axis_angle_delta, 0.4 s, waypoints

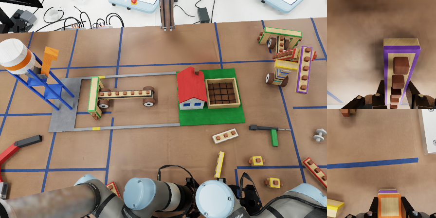R 195 -178 57, -1 -26 -97, -100 8 -1, 31. L 200 -113 19, -5 -61 -79, 100 -8 -1, 31. Camera 192 -19 828, 41 5 -91, 0 -100 -5

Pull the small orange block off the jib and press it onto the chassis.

right position: 0.1 0.1 0.3; rotation: 0.86 0.33 -0.39 0.1; gripper: 0.0
left rotation: -0.42 -0.67 0.61 0.1; gripper: 0.0
